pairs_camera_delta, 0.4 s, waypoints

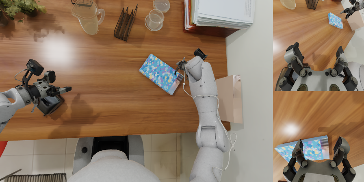R 294 -131 933, 3 -13 99, 71 70 7, 109. L -334 -45 686, 62 -41 67, 76 51 -40, 111. Camera 921, 16 -9 -98

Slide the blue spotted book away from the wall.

R: position x=+1 y=-1 z=+15 rotation rx=+0.2 ry=+0.5 rz=+0.2 grip=+1 | L: position x=+0 y=+0 z=+0 rotation rx=+0.0 ry=+0.1 rz=+0.0 grip=-1
